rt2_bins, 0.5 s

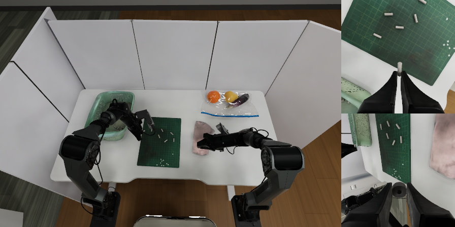R 256 -119 120, 9 80 -60, -8 -59 -80, 21. L 320 182 122, 4 -22 -97, -90 -43 6, 5. Camera -131 -2 993, 54 3 -84, 3 -100 -2

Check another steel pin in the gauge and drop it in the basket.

0 127 129 127 128 128 129 255 142 183 130 153 133 162 255
